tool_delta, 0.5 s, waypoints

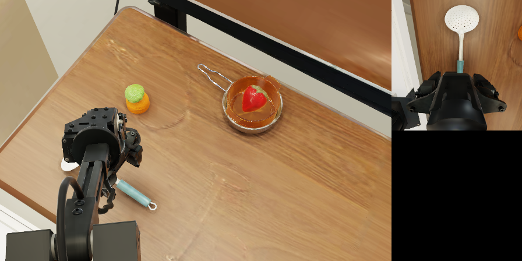R -109 781 309, 0 100 -3, 53 3 85, 54. Camera 857, 0 90 44, 100 0 0

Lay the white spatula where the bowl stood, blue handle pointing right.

R501504460497501501502
